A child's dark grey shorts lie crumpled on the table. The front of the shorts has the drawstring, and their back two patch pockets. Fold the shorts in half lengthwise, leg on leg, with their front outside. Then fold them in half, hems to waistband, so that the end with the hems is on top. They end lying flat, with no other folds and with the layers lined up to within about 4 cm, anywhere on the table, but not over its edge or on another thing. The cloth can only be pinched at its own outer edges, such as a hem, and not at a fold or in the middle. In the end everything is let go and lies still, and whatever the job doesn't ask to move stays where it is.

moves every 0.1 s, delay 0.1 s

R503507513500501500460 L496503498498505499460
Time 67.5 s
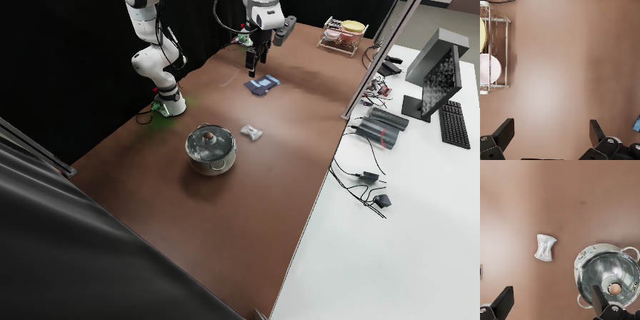C557 R517607419500600507453506412089e418558477 L650603643506600499451502413089e547555707

R506515526500502500460 L492506497496510499460
R511526544499504500460 L485510494492518498460
R512533558499505500460 L477512493489523498460
R511536567499506500467 L471514494486528497469
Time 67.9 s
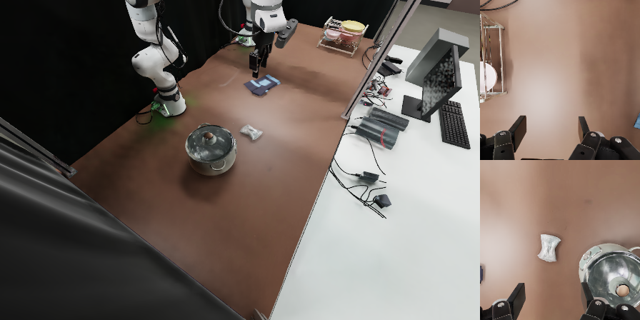C557 R520611425499600507452506412062e418557479 L649605641506600495442499418060e545555709

R508536569499506499477 L468515496485530496479
R506536568498507499486 L466517497484532496489
R504536567498507499495 L464518497484533495500
R504537566499507499500 L464519496483534495500
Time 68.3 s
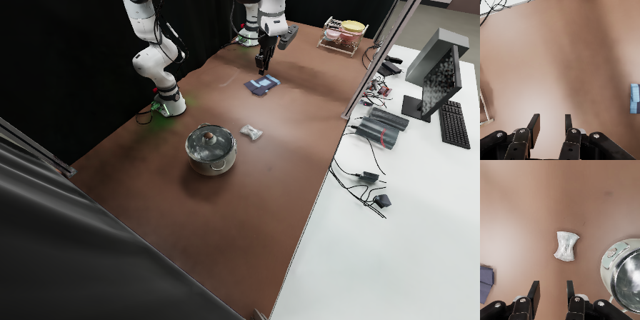C557 R526622446499600507449505414034e416556485 L642610637505598480421491440034e537553714

R505537565499507499500 L463519494483534495500
R506537564499508499500 L463518493483534495500
R507536564499508499500 L464518492483534495500
R508536564499508499500 L465517491483534495500
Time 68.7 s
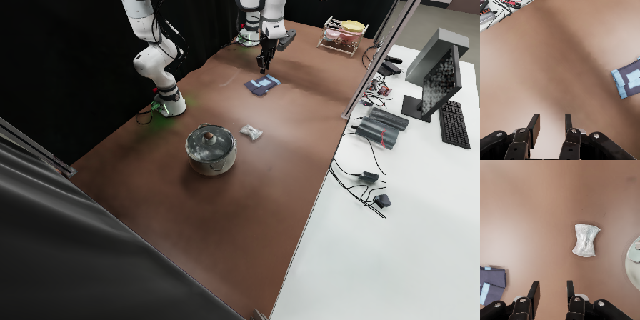C557 R530634466499600506445504417034e414555489 L633616635498593464405487472034e530552719

R508536564499507499500 L466517490483534495500
R510536563498507499500 L466516490483533495500
R512537561498507499500 L467516489483533495500
R514538560498507500500 L467516489483533495500
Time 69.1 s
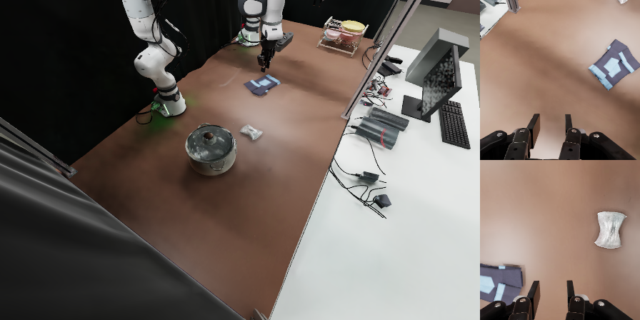C557 R533645487499600506440504420034e416555492 L625622631487587452401489508034e528552722

R515539559498507500500 L466515490483534496500
R516539558498507500500 L469512492485530497500
R517539558498507500500 L475509493487525498500
R518539559498507500500 L484504494491516499500
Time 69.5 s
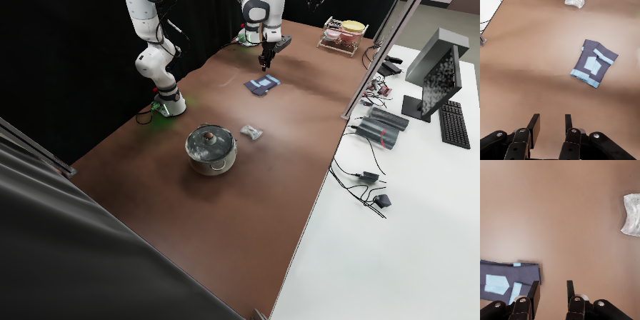C557 R537656506499600505436504423034e422557493 L616627629475580446408498539034e529552722

R519538560498506500500 L490501496495509500500
R521537561498506499500 L493498497497505501500
R523537561498507499500 L494497498498503501500
R524537562499507500500 L494497498498503502500
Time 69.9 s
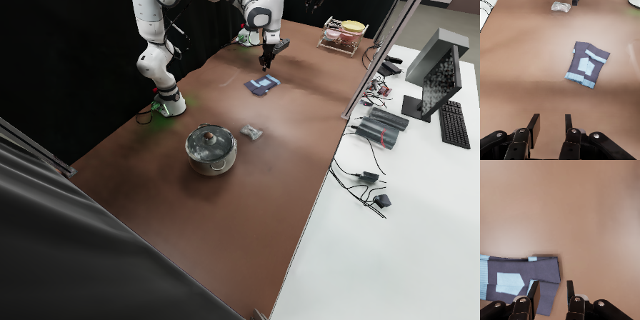C557 R540668525500600504432502427034e431561495 L614628628471578445412501547034e530552722

R525537562499507500500 L495497498498502502500
R526537563499507500500 L496497499
R527538563499507500500 L498497499
R527538564499507500500 L499498499
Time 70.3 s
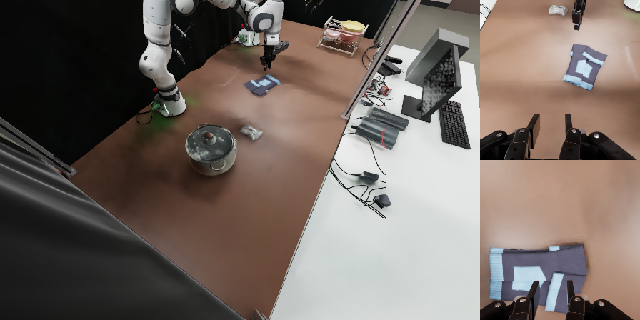C557 R544679545499600503428502430034e442568499 L613628628469577444413501549034e530552722

R528539563499507499500
R528539562498507499500
R529539562498507499500
R528537559498506499500
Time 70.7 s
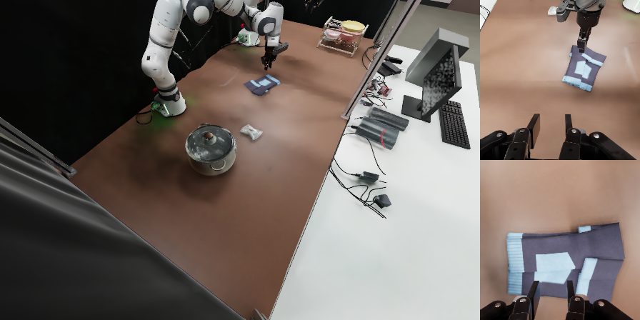C557 R548690565499600503425502434034e453579506 L613628627469577444413500549034e530552723

R527536555498506500500
R525533549497506500500
R524530545497506500500
R521524536497505500500
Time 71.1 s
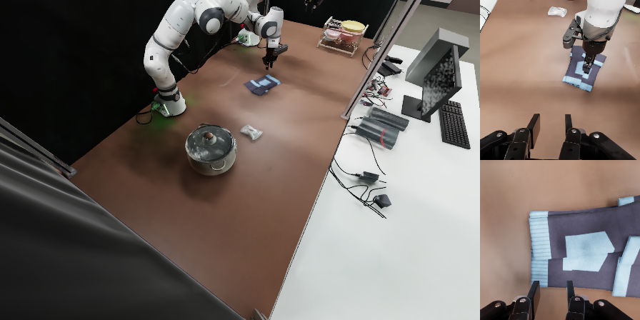C557 R553700583500600503422502437034e460592516 L613627627469577444413501549034e530552723

R519519529497505500500
R515511515497504500500
R512505505497503500500
R509501499497503500500
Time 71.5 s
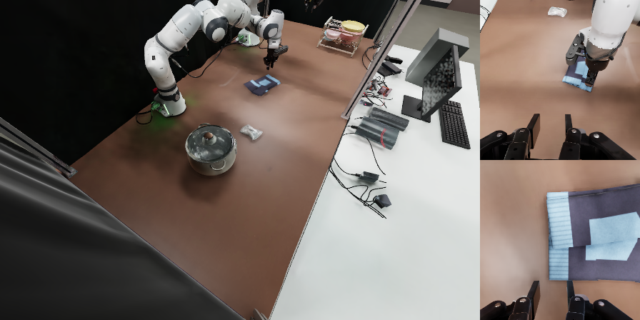C557 R556706592500600503421502439034e463603523 L613627627469577444413501549034e530552723

R507499496497502500500
R505499495497502500500
R503499496497502500500
R502500497
